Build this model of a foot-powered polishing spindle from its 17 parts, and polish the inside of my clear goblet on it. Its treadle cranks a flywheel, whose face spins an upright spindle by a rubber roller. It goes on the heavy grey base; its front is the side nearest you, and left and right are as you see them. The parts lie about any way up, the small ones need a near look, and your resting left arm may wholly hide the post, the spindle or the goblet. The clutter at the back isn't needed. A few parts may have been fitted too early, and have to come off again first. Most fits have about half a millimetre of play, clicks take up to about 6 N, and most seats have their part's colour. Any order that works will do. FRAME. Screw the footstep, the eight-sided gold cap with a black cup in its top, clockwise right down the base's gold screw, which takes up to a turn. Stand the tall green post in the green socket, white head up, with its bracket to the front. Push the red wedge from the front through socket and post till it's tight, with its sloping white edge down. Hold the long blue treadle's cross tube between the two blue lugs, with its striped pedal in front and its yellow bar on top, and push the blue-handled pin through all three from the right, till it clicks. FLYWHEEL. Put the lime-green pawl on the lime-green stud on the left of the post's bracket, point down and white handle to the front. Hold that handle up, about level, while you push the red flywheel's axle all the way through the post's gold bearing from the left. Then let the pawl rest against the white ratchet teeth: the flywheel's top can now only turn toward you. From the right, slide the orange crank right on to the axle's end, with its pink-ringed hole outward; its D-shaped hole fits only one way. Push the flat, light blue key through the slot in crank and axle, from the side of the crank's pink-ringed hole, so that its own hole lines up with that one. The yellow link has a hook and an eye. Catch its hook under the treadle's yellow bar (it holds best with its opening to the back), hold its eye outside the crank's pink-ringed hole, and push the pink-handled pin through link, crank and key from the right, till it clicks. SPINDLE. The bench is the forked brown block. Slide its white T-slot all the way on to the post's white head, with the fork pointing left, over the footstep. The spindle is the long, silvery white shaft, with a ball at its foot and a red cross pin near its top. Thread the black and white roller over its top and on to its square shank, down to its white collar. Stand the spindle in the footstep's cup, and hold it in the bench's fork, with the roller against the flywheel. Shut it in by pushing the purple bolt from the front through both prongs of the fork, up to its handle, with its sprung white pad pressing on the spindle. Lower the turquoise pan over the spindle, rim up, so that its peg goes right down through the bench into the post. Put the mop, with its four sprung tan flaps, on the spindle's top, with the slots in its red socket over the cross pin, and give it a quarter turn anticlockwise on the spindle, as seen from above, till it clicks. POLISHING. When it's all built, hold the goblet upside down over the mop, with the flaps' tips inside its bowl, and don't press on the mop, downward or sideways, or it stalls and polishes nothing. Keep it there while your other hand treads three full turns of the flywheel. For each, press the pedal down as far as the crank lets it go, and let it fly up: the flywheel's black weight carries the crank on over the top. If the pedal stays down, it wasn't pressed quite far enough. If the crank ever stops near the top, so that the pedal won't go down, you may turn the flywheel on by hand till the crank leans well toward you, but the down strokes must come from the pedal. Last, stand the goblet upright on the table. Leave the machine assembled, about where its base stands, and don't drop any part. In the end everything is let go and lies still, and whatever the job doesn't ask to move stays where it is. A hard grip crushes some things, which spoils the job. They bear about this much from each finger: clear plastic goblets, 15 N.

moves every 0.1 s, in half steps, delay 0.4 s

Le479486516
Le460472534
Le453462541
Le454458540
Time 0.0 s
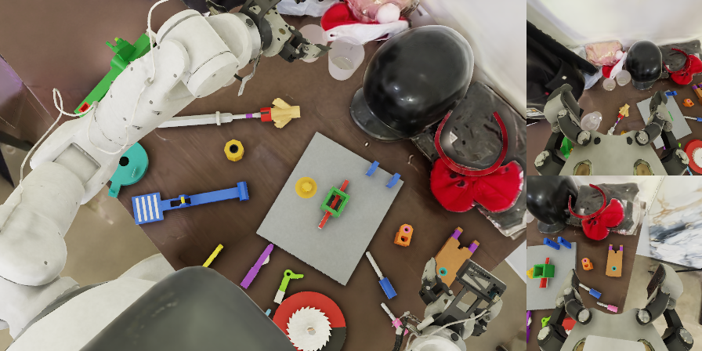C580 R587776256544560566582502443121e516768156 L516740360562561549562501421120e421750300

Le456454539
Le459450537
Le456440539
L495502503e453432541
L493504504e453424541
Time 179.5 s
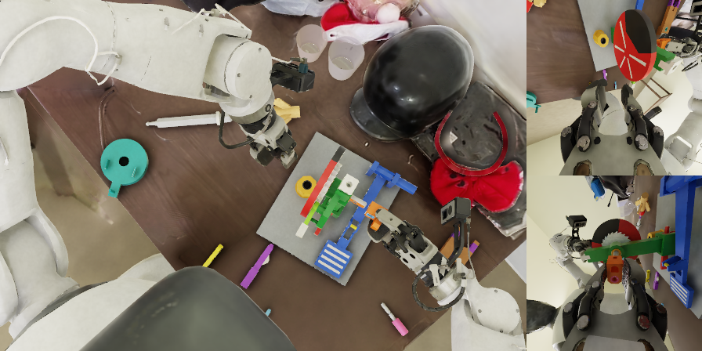C580 R548776284428504570491598485026e575724182 L507761304533588466576454454023e426654314

hold
R497502502
R493502504
R492502506
R491502504
R488500503
R489500505
R494500502
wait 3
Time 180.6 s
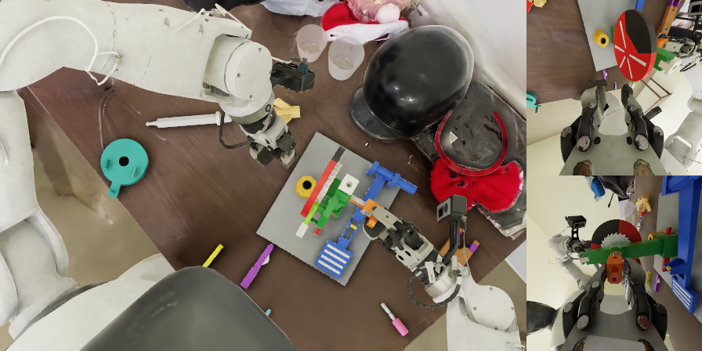C580 R546777285429504570491598485026e574724183 L507761304533588466576454454023e426654314

R489502505499500498490
R482502509
R486500507
R487500506
R487500506
R486500507499500498490
R489500505
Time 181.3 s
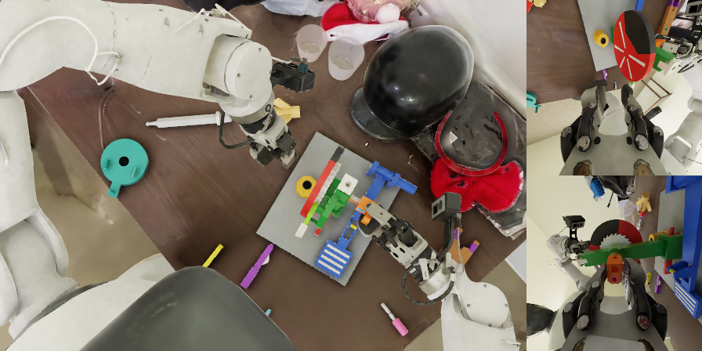C580 R544777287429504570491598485026e574724183 L507761304533588466576454454023e426654314

R489500505
R489500505
R492500503
hold
hold
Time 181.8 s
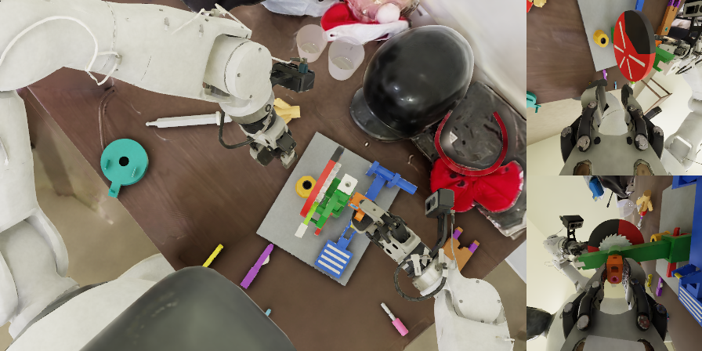C580 R541777288429505570492598485026e574724184 L507761304533588466576454454023e426654314

hold
R498500501500500500514
R498500501500500500511
R498500501500500500508
hold
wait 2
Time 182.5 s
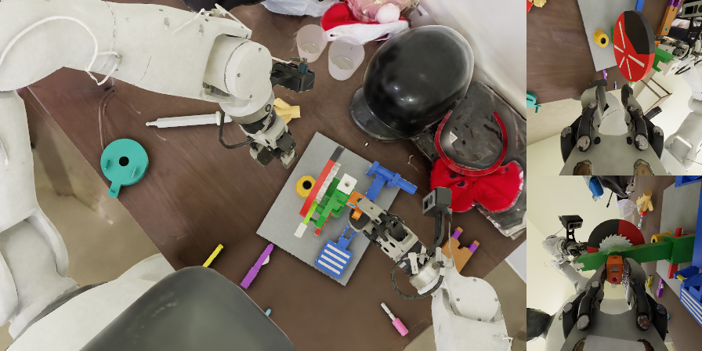C580 R540777289429505570492598484031e574724184 L507761304533588466576454454023e426654315

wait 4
R522498478 L495512511495502489500
R542498458 L491524523491504475500
R555504456493500490500 L484534530490502471500
R552510466487498480500 L484534530490502471500
R544514473481496472537 L486532529488504472500
R541518478479496468537 L485534532488504472500
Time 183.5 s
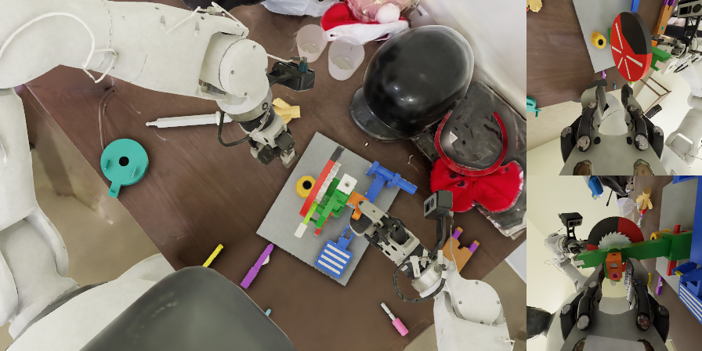C580 R542777286428505570492598484035e575723183 L507762305538585463572448453023e424656316

R538516482482496469524 L484536530488502472500
R538516482482496469506 L484536530488502472500
R538518482479496468500 L484536530490504471500
R537516483479496468500 L484536530490504471500
R536516486479496468500 L488526518494502484500
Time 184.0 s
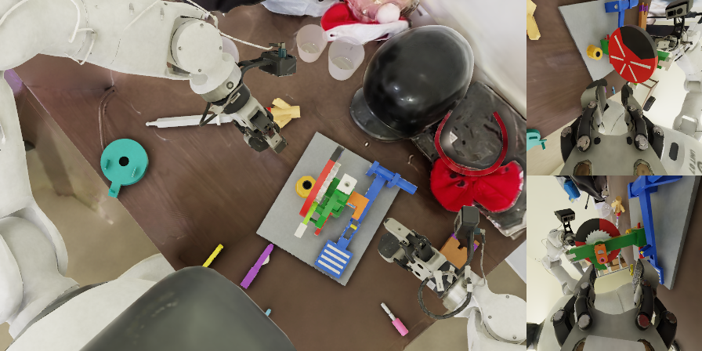C580 R554782277431531565513594469068e578715177 L505768312558567454551426456023e416669323

R535516484479496468500 L496514508
R536516486482496469500
R534516487482494469500
R534518487479496468500
R533518488479496468500
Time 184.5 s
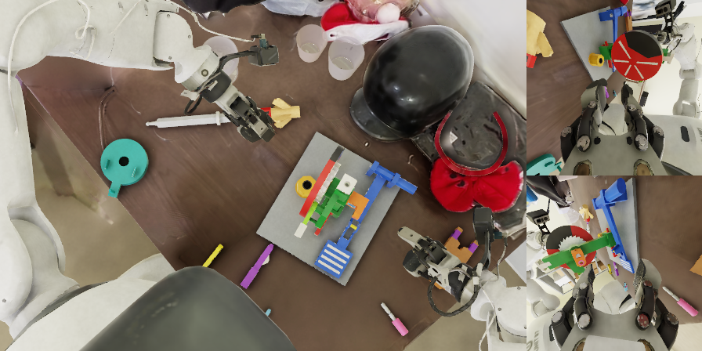C580 R564788272443562553540578452071e580706176 L502775318569551448533414461023e414682326

R533518488479494468500
R533518488477494469500
R532518491480496470500
R534518490480496470500 Le490506499
R528518488480496473500 Le488506501
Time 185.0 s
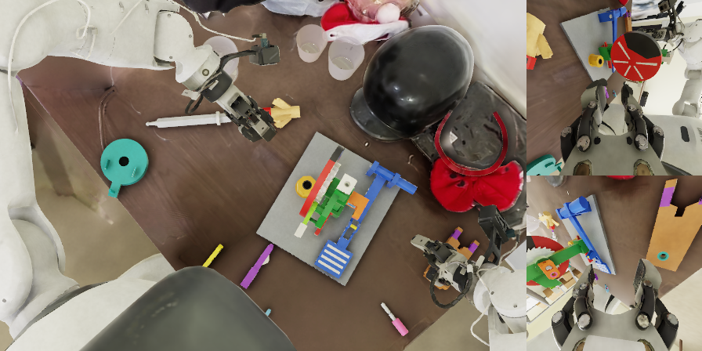C580 R574794268463585537561552441071e580699180 L502775318569550448533414461023e414682326

R524514493483496475500
R521512496487496480500
R511506498493498490500
R508506497494498492500
R511506495493498490500
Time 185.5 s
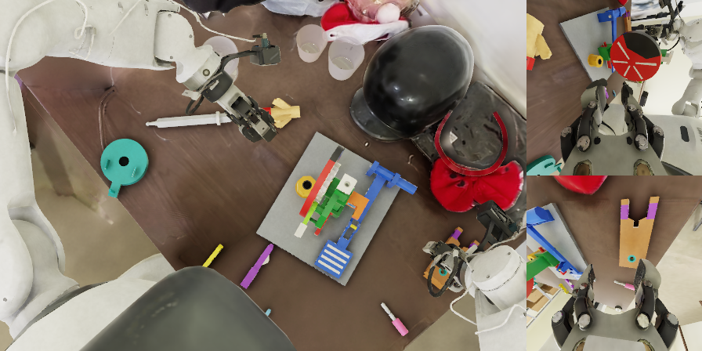C580 R583799264487597519573522435071e578694187 L502775318569550448533414461023e413683326

R509506496493498490500
R512506497493500490500
R511508498492498491500
R511508498492498491500
R506506498496500493500
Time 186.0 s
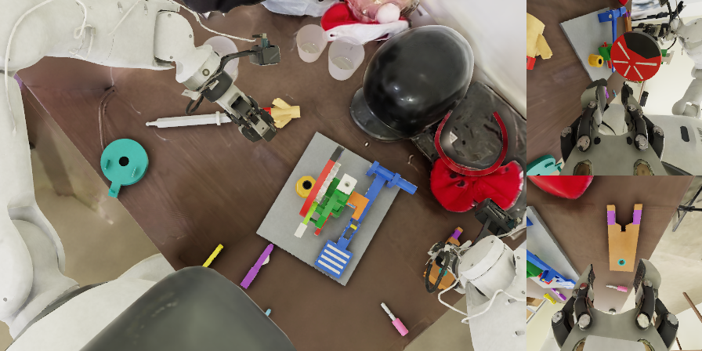C580 R587801263497599512576510436071e577693192 L502775318569550448533414461023e413683326

R499504498
R497502499
R494502499
hold
hold
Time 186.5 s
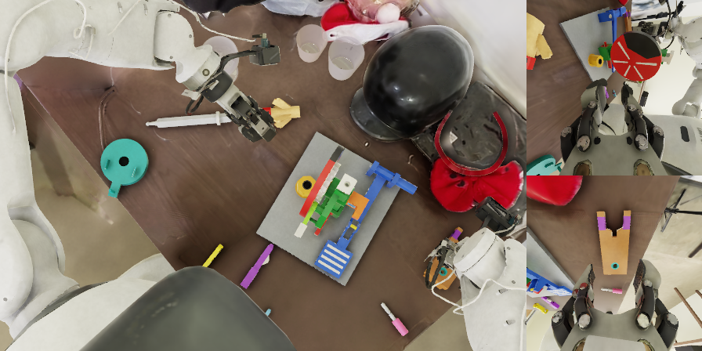C580 R590802262506600506576500435071e576693195 L502775318569550448533414461023e413683326

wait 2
R501528502
R501550502
R500542500
R500530500499498503500
R503530505
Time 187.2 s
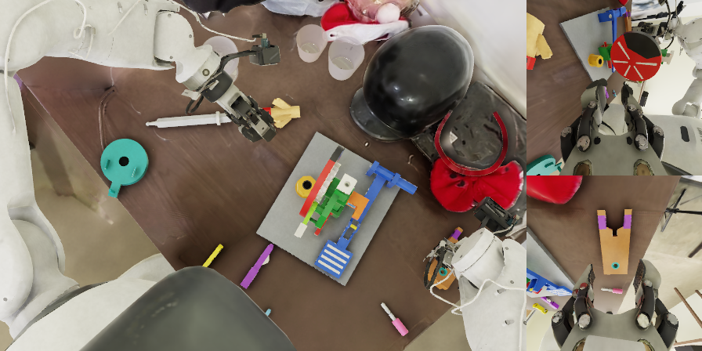C580 R590803262506600506576500436071e576694196 L502775318569550448533414461023e413683326

R501522502500500500460
R498508501500500500460
R499498503500500500460
R499498503500500500460
R501498502500500500460
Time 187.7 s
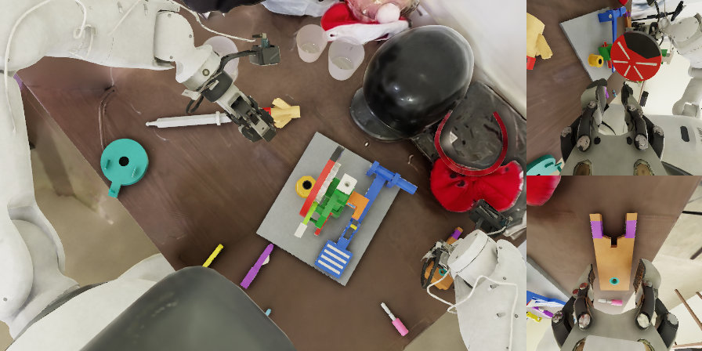C580 R590813262505600506577500436065e575700198 L502775318569550448533414461023e413683326

R501498502500500500460
R501484502
R501470502
R502460503
R502458503
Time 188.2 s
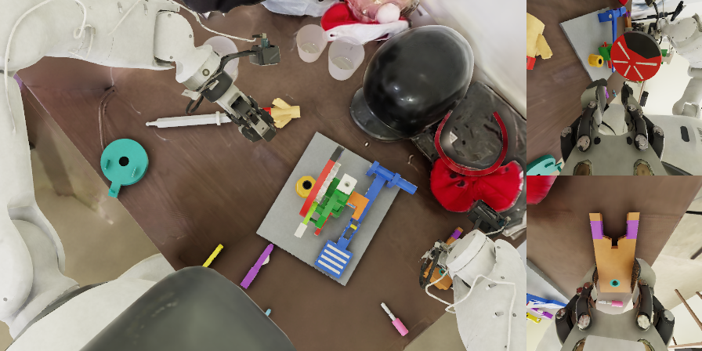C580 R590813262505600506577500436057e575700198 L502775318569550448533414461023e413683326

R501474502
R501490502
hold
hold
hold
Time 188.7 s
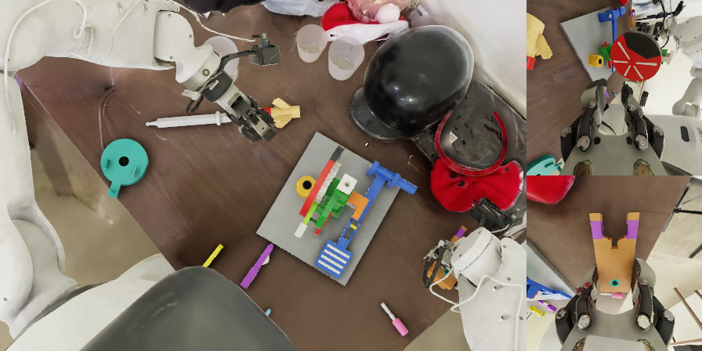C580 R590806262505600505577500436057e576696197 L502775318569550448533414461023e413683326

R489468505507486500490
R477438513513472501490
R470420520514466500490
R467420519513466501490
R466422520511464502490
R468422521513466501490
R465422523511466502490
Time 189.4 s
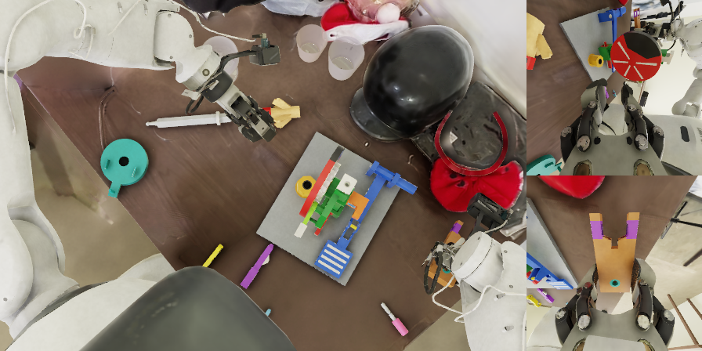C580 R587798264503599512585504447057e577691193 L502775318569550448533414461023e413683326

R463424524510464501490
R464428526510464501490
R462430525508464502490
R463436524506464501490
R462438525506464501490
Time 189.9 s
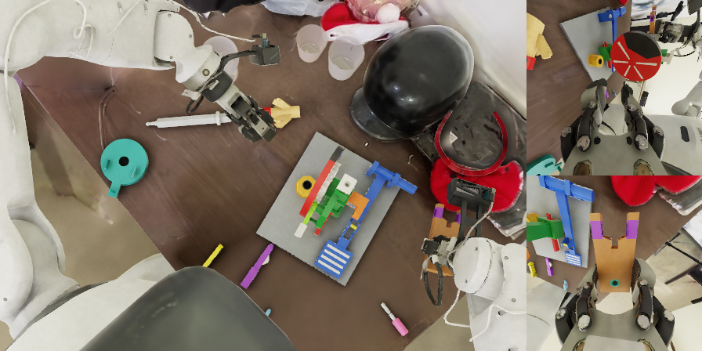C580 R577779269496598521597509477057e576680187 L502775318569550448533414461023e413683326

R463444527506464501490
R463446527506464498490
R462454525504464499490
R462458525504464499490
R463466524503464498490
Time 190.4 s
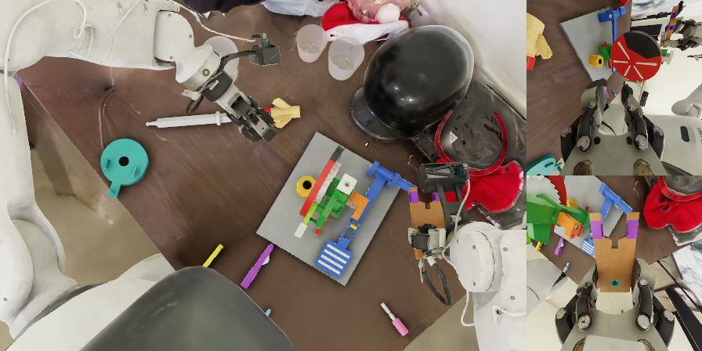C580 R567763275486596523599512511057e574674187 L502775318569550448533414461023e413683326

R461470524501464497490
R459478525501464497490
R459484525502464496490
R457496522502464496490
R455502523501464497490
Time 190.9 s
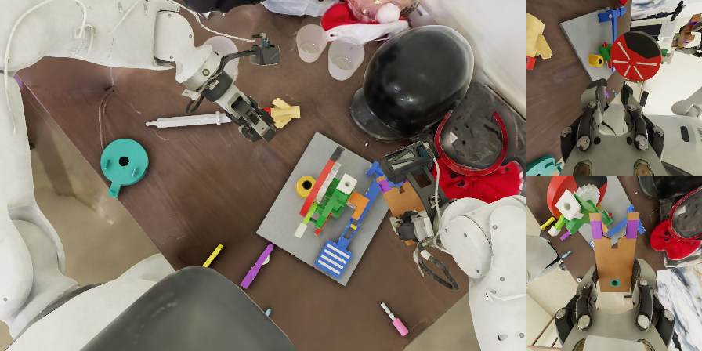C580 R557752281479596520589510544057e571671192 L502775318569550448533414461023e413683326

R455512523499464496490
R458516520501470494490
R467514515502478496490
R474512512501484497490
R479514512501488497490
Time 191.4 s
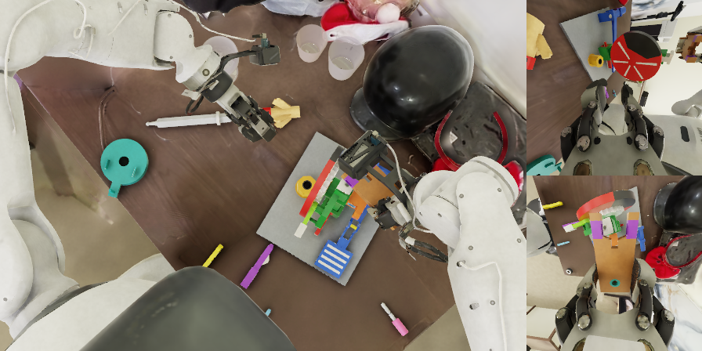C580 R546750286477596514570507571057e568670201 L502775318569550448533414461023e413683326

R481514508502490499490
R484512506502490499490
R486510504501492497490
R484510506499492498490
R486510504500492500490e501518509
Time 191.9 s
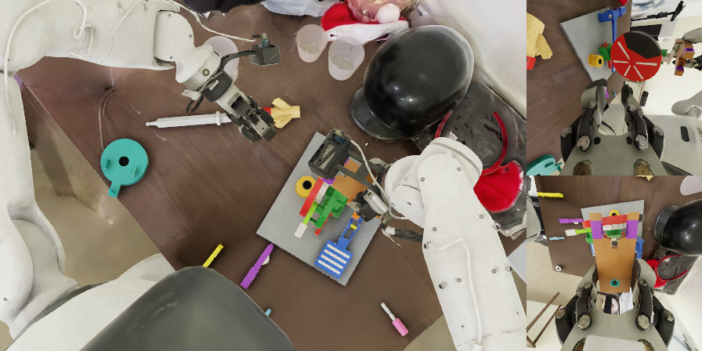C580 R539753290479597512557503582057e565672207 L502775318569550448533414461023e413683326

R487510506502494499490e504520507
R491506504
R493504500
R497502499
hold
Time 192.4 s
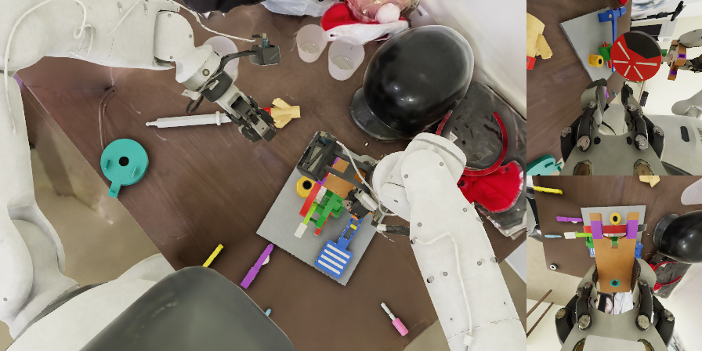C580 R536755291480597511551501586057e564673210 L502775318569550448533414461023e413683326

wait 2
R492502503500498500490
R489502505
R490502507
R493500507
R492500506
R492500506
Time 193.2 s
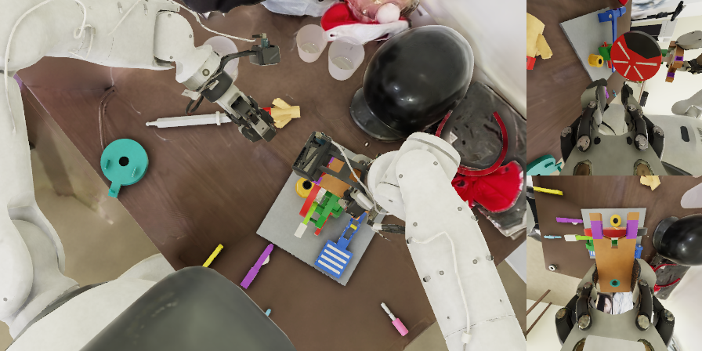C580 R535756292480597511550501587057e564675210 L502775318569550448533414461023e413683326

R495500503
hold
hold
hold
R492500506
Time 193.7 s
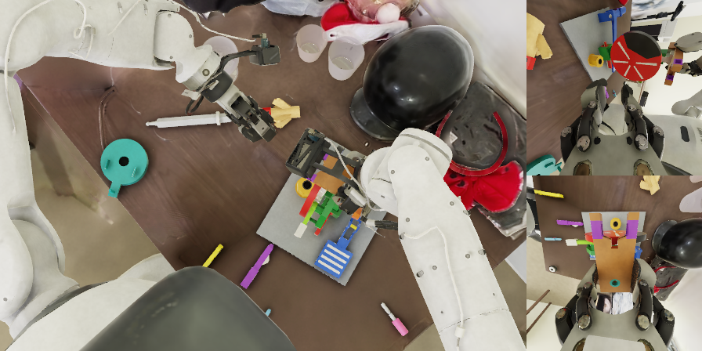C580 R533756293480597511550501587057e563675212 L502775318569550448533414461023e413683326

R486500507
R487500506
R492502506
R490502507
R489500505
R489500505
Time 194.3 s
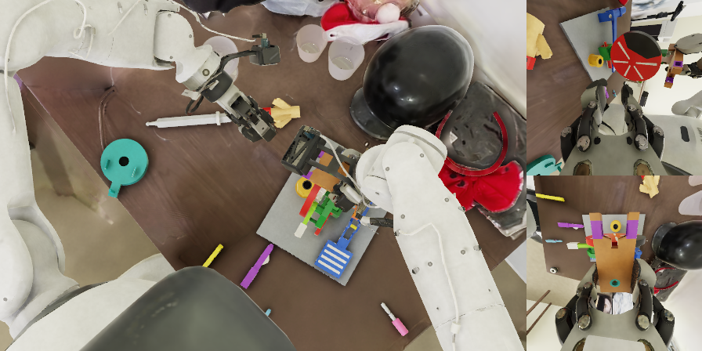C580 R531756294480597511550501587057e562675213 L502775318569550448533414461023e413683326

R492500506
R495500503
hold
hold
hold
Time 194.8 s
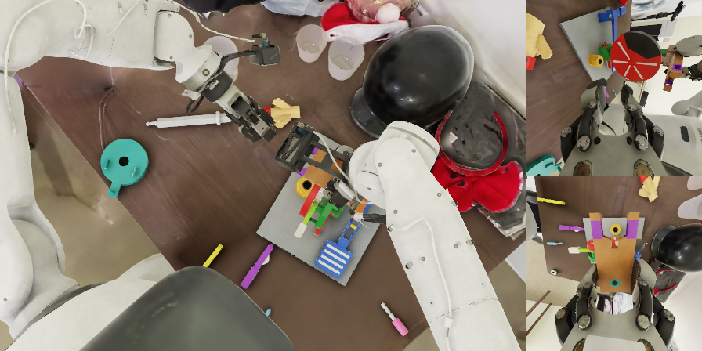C580 R528756295480597511550501587057e561675215 L502775318569550448533414461023e413683326

R498500501501500502514
R498500501501500502510
R497500499500500500508
hold
hold
hold
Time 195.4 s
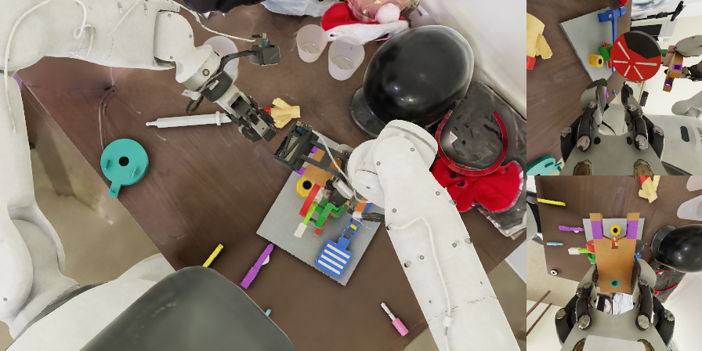C580 R528756296480597511550501587061e561675215 L502775318569550448533414461023e412683326

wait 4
R504484499 L497494471499494506500
R508468497 L496490440498488511500
R511456498 L496482421496486512500
R507468500 L497486449497492507500
R511478483503502501500 L498480451497496507500
R513478465504504502500 L498476446499492513500
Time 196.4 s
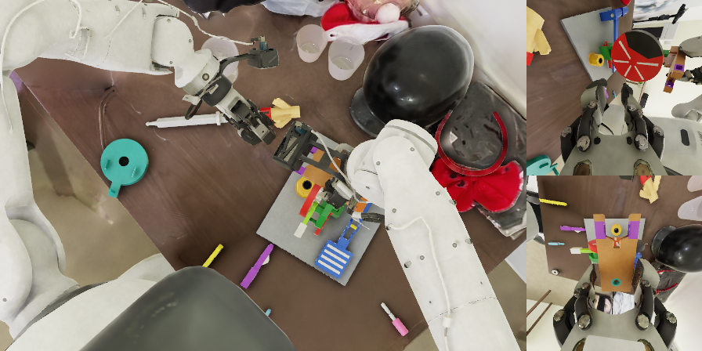C580 R528755295480597510550501587065e561674214 L502775315569553450537415462023e411682326

R516474458504506502500 L498468429497492514500
R509482475 L500476452498496508500
R512492463504506502500 L500476452499498510500
R514498445505510504500e536506435 L499474448500494514500
R521500433505510504500e537508422 L500464431500496514500
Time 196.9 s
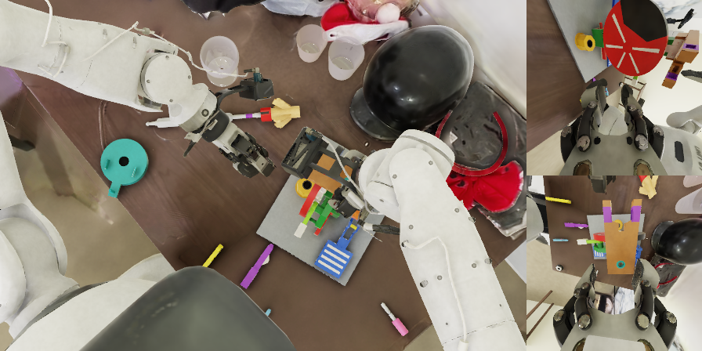C580 R531748290479597512552500585065e564670208 L501771300567559455549419468023e405675323

R510498457502506503500 L501476454501498509500
R511500459502506503500 L500474452501502509500
R515504447505508504500 L498474443503498515500
R519508435505510504500 L501466430503500515500
R512504456502506503500 L500476452502502511500
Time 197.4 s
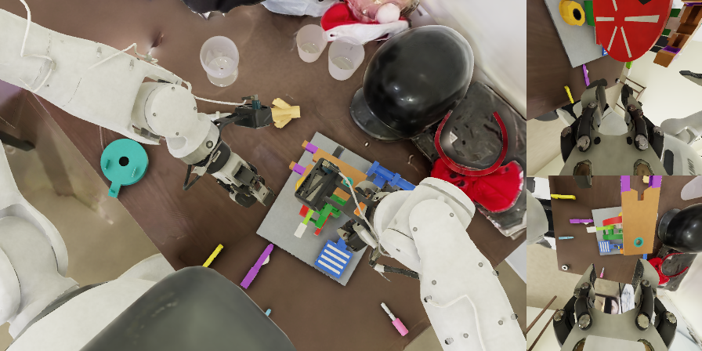C580 R534747278478596517558499582065e571670193 L500765287562566458560425471023e403669321

R511504459504506502500 L501480454503502512500
R515508447504508502500 L500480442504502517500
R519510435505510504500 L499476426505506518500
R513506458504508502500 L500484452503504512500
R512506456502508503500 L500492452504506514500
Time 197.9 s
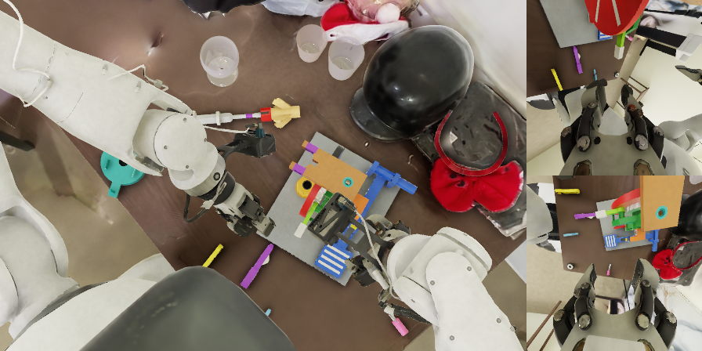C580 R538748266477595521563498578065e575672179 L500760274554574460569434471023e407662318

R517510443505508504500 L499500441507504522500
R519514435505510504500 L500498428510508522500
R516514434505512504500 L499514433510510522500
R518512433505512504500 L502528441509510521500
R519512435506510506500 L501534444507508522500
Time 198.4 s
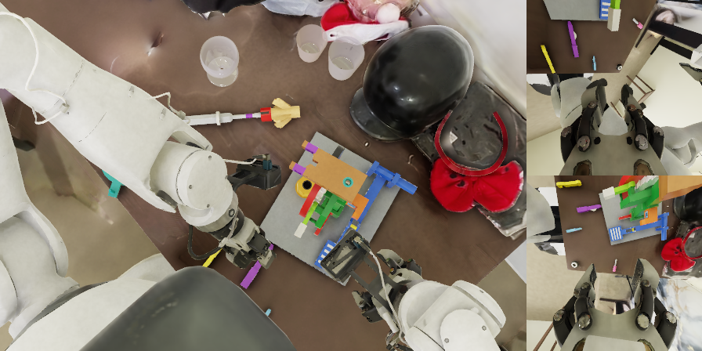C580 R542750253476594526568497573065e576678161 L499756260540583461579447469023e419655315

R518512437506510506500 L501548451507508522500
R517514436505512504500 L502560460509510521500
R516514437505512504500 L500566464509510521500
R509508463505508504500 L502540477506506513500
R503500491 L502544484505504511500
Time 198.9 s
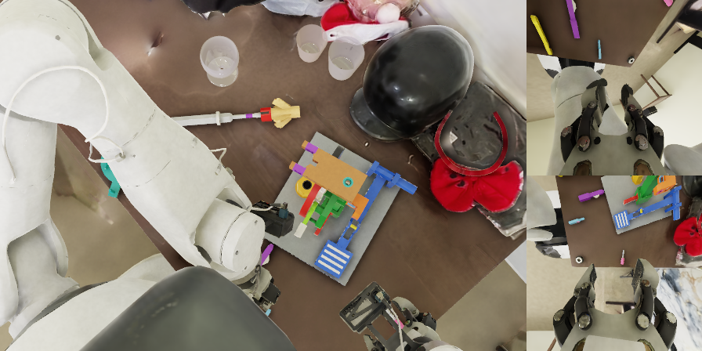C580 R547753236476591532575497566065e571691138 L499762244520592465585466461023e443650307

L503560486506506513500
L499574484507506514500
L501548490504504509500
L498550494504504509500
L501564494505504511500
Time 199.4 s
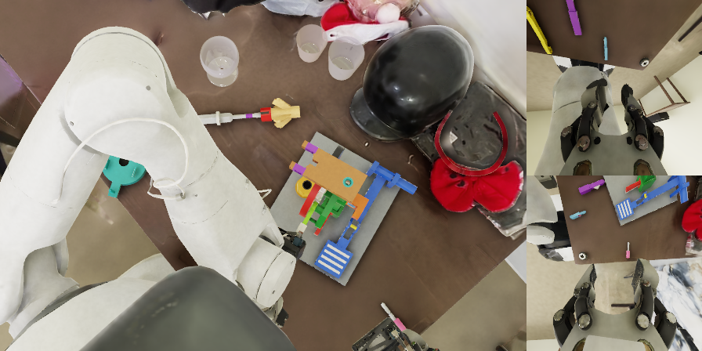C580 R549755226475590536579497561065e562703125 L499775238505595470586481453023e462657300

L497570492505504511500e542566487
L499548496504504507500e523554499
L501542497502502506500
L502540499502502506500
L499538498503502505500
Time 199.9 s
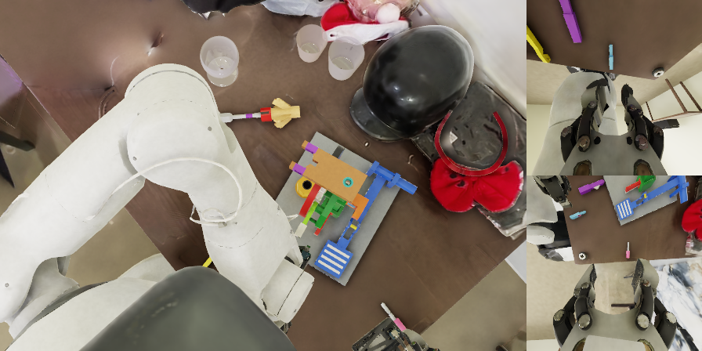C580 R549755226476590536579497561065e562703125 L499790235494597475586492449023e474667294

L499530498502502503500e506540506
L500524500502502503500e502542513
L501520497
L502516496499500503500
L500516500
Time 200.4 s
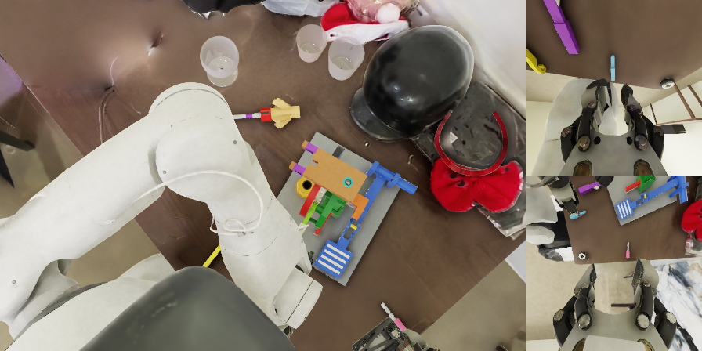C580 R549755226476590536579497561065e562703125 L499800235489597477585497447023e479678293

L500516500501502502500e499526506
L498516501e500528507
L501510497
L502504499
hold
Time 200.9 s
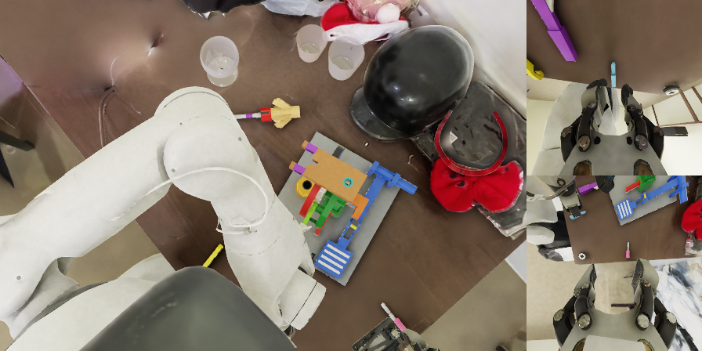C580 R549755226476590536579497561065e562703125 L499805235487597478584499446023e479684294

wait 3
L497522495503500501500
L492542491
L492534491
L495524496e496534508
L498522497e493536512
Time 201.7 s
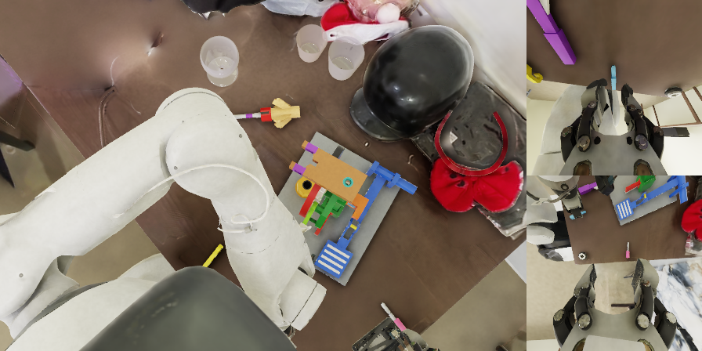C580 R549755226476590536579497561065e562703125 L499807235486597479584500446023e479688295

L496514493498498501476
L499504496498498501476
L503500501500498500488
L501500502500500500492
L500498500500500500492
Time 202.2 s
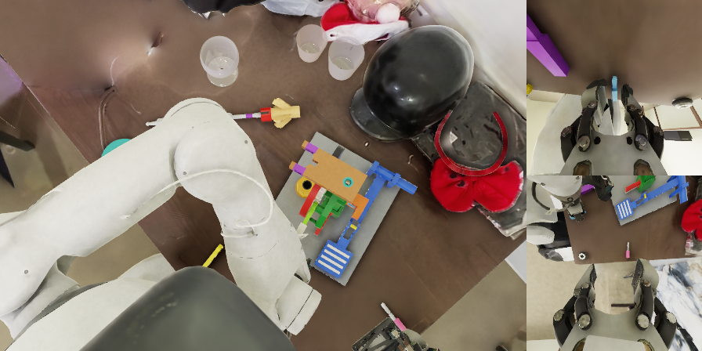C580 R549755226476590536579497561065e562703125 L498814233486597479584501446018e480695294

L500498500500500500492
L500484500
L500470500
L503462501
L501462502
L501476502
L500492500
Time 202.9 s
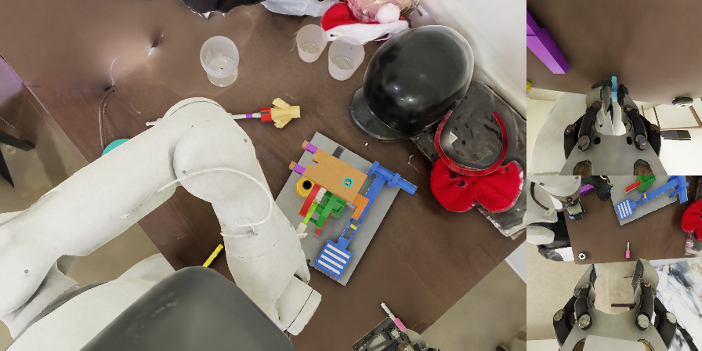C580 R549755226476590536579497561065e562703125 L498813233485597479584501446009e480695295

hold
hold
R499496510504492495468 L499468503499496498492
R502492521509484489468 L497440507498494494492
R500492526513482487479 L501426509499494491492
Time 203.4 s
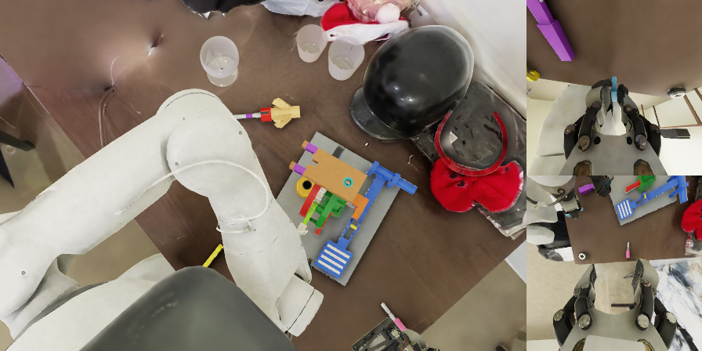C580 R549755226476590536579497561065e562703125 L498807233486597479584501446009e478689296

R500496514507490493495 L498454504
R499494513506490494500 L503454505498496494492
R500492522511486491500 L501440509497494495492
R500490526514484488500 L506426513497494492492
R499494513507490493500 L503454508498498494492e479454504
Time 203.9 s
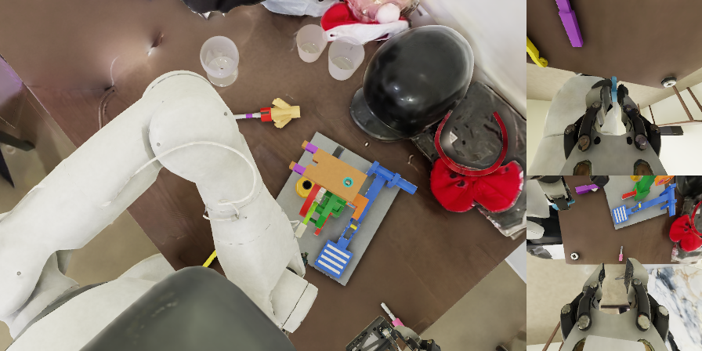C580 R549754230478589540572488568034e563701126 L497797234489597478586498449009e475682300

R499494513507490493500 L504456509498498494492e476456504
R500492522509486489500 L506442516498496494492
R499490524511484488500 L512428518496494491492
R499496513507490493500 L507456510498498494492
R499496513507490493500 L509458513498498494492
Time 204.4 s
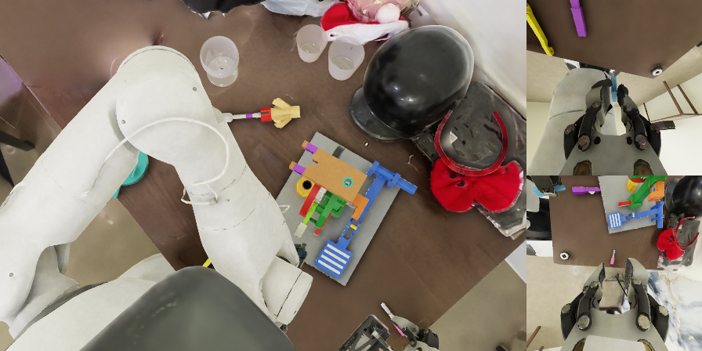C580 R549752234480587545563477574034e564700127 L498784236495597475588493453009e468671303

R498494518511486491500 L512444518494498492492
R497492521511482488500 L521430524493496490492
R498496511506490494500 L512458514496498493492e467464498
R499496513506490494500 L519462518496500491492e469468497
R499492520511486491500 L524454532496500491492
